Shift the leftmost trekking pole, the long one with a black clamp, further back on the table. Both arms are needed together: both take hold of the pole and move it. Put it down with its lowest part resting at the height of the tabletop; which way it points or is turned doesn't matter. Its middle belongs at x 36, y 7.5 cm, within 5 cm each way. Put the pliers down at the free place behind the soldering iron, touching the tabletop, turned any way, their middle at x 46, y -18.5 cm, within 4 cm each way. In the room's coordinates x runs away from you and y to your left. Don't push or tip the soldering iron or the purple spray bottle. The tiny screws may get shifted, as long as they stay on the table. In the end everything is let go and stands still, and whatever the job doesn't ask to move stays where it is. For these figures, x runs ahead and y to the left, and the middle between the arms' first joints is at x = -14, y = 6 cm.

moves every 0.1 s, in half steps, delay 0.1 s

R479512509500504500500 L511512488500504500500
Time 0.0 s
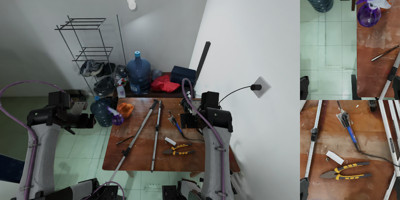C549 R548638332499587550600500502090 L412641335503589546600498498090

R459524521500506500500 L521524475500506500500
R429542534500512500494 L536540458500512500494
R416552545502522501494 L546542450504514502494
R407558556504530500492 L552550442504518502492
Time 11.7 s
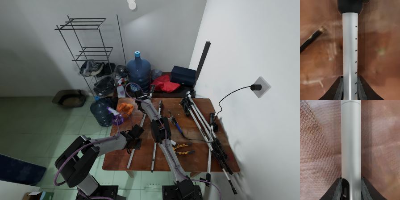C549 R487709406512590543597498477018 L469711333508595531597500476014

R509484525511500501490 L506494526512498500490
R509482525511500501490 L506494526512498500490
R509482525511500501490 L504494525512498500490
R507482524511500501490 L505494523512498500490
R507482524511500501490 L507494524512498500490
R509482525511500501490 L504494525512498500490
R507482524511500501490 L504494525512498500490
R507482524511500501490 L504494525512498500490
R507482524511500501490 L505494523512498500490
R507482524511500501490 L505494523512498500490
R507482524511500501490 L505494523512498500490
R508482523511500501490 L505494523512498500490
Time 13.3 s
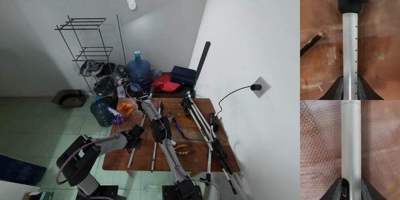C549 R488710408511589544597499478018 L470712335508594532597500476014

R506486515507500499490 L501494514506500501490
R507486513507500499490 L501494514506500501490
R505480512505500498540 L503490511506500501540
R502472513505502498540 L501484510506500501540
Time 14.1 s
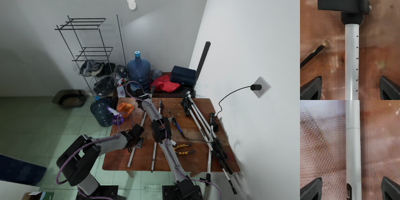C549 R488706411512586550597500477062 L470711337507593537597502477061

R489416441495508502500 L497416480
R478354440504516505500 L492392468
R485322419511532506500 L485384444495500502512
R493324396509544505500 L476390423491500504512
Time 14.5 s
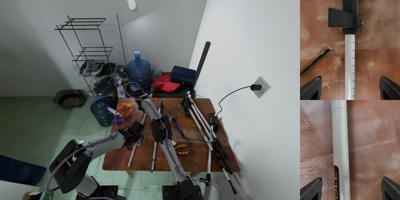C549 R489702404516588545596496473062 L471699338509591540597500477064

R530370370504554505500 L469410410485498506516
R565418360501560503500 L464422412485498507511
R591460354497562501493 L464442423484496509511
R597466373505564503493 L467454432485496507506
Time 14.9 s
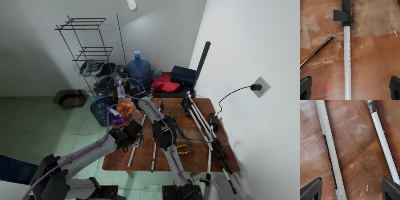C549 R493685386526587541588495453060 L470683330511591541597500475084

R593466384511564504490 L472474448486496508500
R594464387513566505493 L475486461487496507500
R596464386513566505490 L481490472491496504500
R599466381512566502494 L485490478492496502500
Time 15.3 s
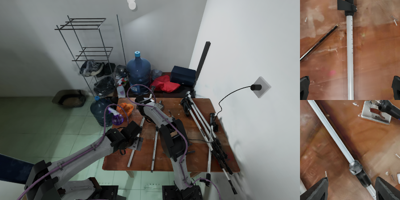C549 R508684367538587532571495430047 L468680325508592538597501475088

R600470377511566501491 L488488480495496502500
R601474370507564499493 L490488481495496502500
R603476367504564500500 L490488481495498502500
R604478363503564499500 L490488481493498501500
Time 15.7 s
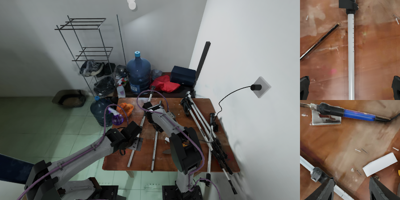C549 R523682350545586524547499412037 L468680324508592538597502476088

R603482362501564498500 L489488483493498501500
R600488359499562497500 L489488483493498501500
R588510373497554496500 L491488484493498501500
R574530386497546496500 L492490482493498501500
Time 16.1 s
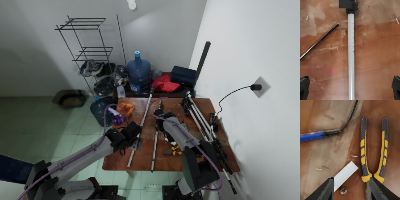C549 R539682332550586512519502402036 L468680324508592538597502476088

R546542420495530497500 L492490482493498501500
R524548452498518499500 L490490481493498501500
R508526481503510499500 L490490481493498501500
R504510489503506499500 L489490483493498501500
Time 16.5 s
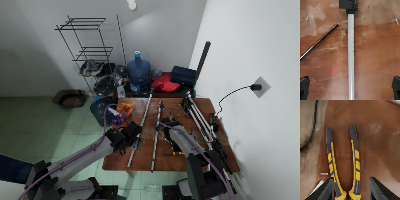C549 R547690320552585502505500400036 L468680324508592538597502476088

R502496492 L489490483493498501500
R503492486 L490490481493498501500
R504492480495506497500 L490490481493498501500
R505492478494504499500 L490490481493498501500
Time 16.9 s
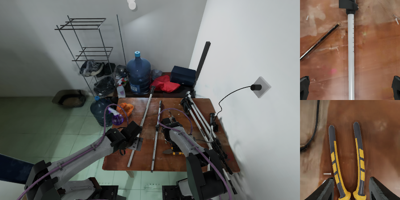C549 R547691322552585505504503400036 L468680324508592538597502476088

R505492478494504499500 L489490483493498501500
R505492478494504499500 L490490481493498501500
R505492478492504498500 L490490481493498501500
R505492478492504498500 L490490481493498501500
R505492478492504498500 L489490483493498501500
R505492478492504498500 L489490483493498501500
R505492478492504498500 L493492485
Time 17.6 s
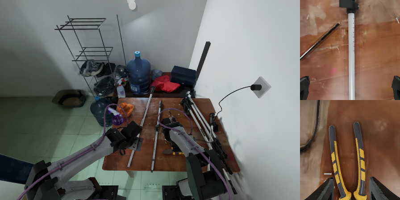C549 R547691322552585505504504400036 L468680324507592537597502476088

R505492478492504498500 L493492485
R503492481494504499500 L494492485
R502494488 L494492485
R501494494 L494492485
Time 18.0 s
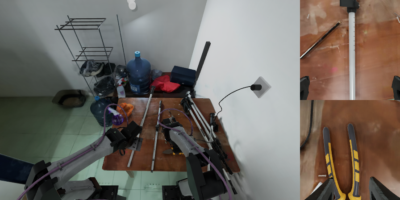C549 R547691320553585502503500400036 L467680324507593537597503476088

R500496500 L494492485
R500496500 L494492485
R499496502 L496492486
R497496501 L497496489
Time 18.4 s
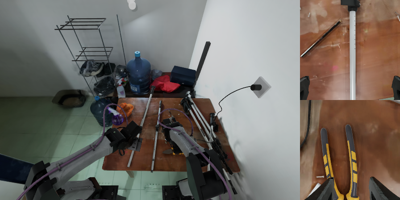C549 R547691319553585501502500400036 L467679323507593536597502476088

R497496501 L498500495
R497496501 L500502496
R497496501
R497496501
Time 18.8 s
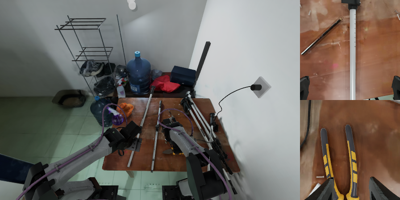C549 R548691319553585501502500400036 L467678322507593536597502477088

R497516501
R496534498
R496552498
R496562498501500503500
R495562504
R493558508504500505500
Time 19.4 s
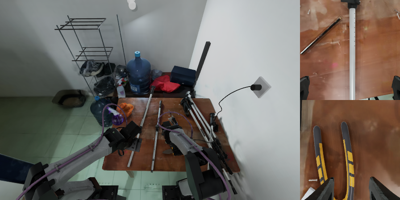C549 R548696317553585500501499400036 L467678322507593535597502477088

R493552508504500505500
R493548508
R493544505
R494540503
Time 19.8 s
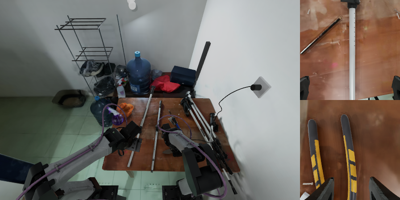C549 R548702318553585501501501400036 L467678322507593535597501477088

R495534502
R495528502
R496524500
R495520497
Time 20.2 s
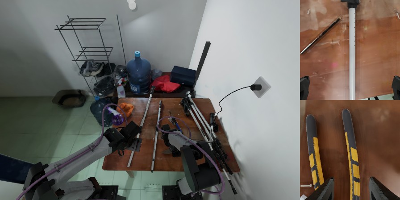C549 R548705319552585502501502400036 L467678322507593535597501477088

R496518495
R497518494
R497518494
R497518494
R497516494
R497516494
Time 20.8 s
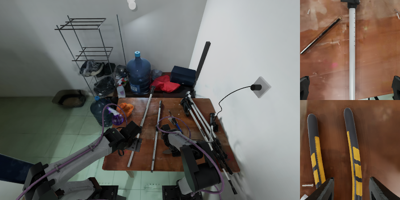C549 R547705319552585503501503400036 L467678322507593535597501477088

R497514494
R496512495
R497512494
R497512494
R497512494
R496510495
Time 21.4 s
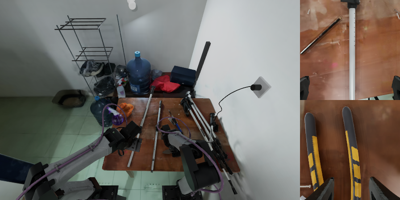C549 R547706319552585502501502400036 L467678322507593535597501477088

R497510496
R497508496
R497508496
R497508496
R497506496
R497506496
R497506496
R497506496
R497506496
R499506497
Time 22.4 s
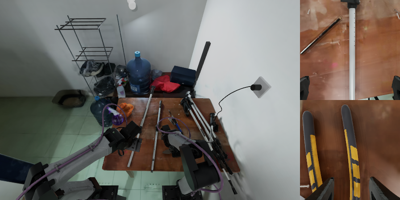C549 R547707319552586502501502400036 L467678322507593535597501477088

R498504499
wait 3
R499506502
R499512502
R500516500
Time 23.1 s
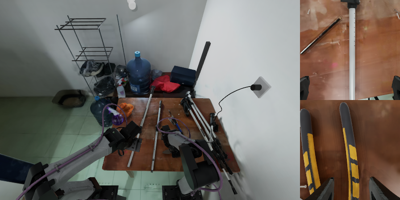C549 R547708318551586501501501400036 L467678322507593535597501477088

R500512500
R499504502
R498500504
hold
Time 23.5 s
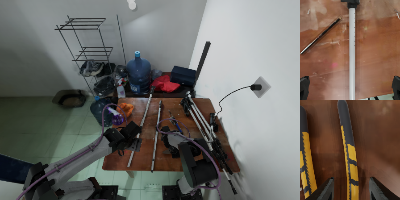C549 R547709318551586501501500400036 L467678322507593535597501477088

hold
R501500503500500500464
R499500502500500500464
R499500502500500500486
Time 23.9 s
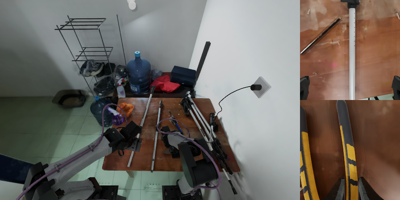C549 R547709318551586501501500400014 L467678322507593535597501477088

R499500502500500500487
R501500503500500500487
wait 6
R500478500
R499454497
R501420494500496500490
R503388495503490499490
R506360510505468498490
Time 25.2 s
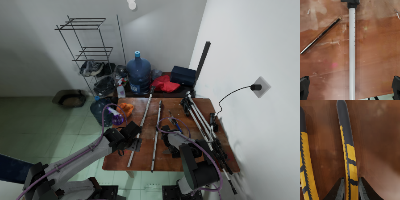C549 R547705317550586500501499400014 L467678322507593535597501477088

R507350520502448496490
R511374554499434493490
R515398586496428491490
R516436616499424490490
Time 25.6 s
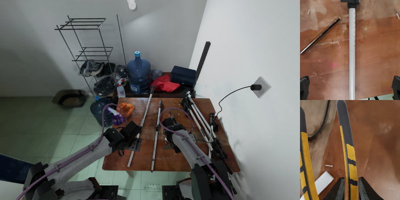C549 R546686323546587514523503403014 L467678322507593535597501477088

R511460638500420491490
R502476654506418494490
R497476667511416497490
R493468679519416499490
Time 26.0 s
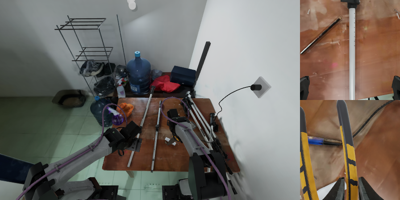C549 R548685338542588521555494417014 L467678322507593535597501477088

R494460686522416501490
R493456688524416502490
R490454688526416503490
R490452684526416503490
